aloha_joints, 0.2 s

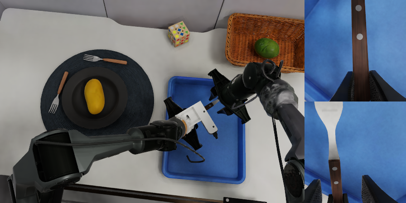R joints 11 98 -64 14 58 57, 300 -181 132, 0 23 -97, -77 -63 -14, 36. L joints -67 114 -74 35 26 -39, 260 -108 85, 44 -33 -83, -77 -61 -17, 15. Camera 11 -20 956, 32 3 -95, 10 -99 0
[-1.164, 1.983, -1.283, 0.614, 0.451, -0.672, 0.15, 0.195, 1.704, -1.111, 0.243, 1.008, 0.988, 0.36]

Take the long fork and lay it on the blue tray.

[-1.164, 1.986, -1.287, 0.618, 0.432, -0.679, 0.00, 0.194, 1.716, -1.121, 0.250, 1.010, 0.994, 0.36]
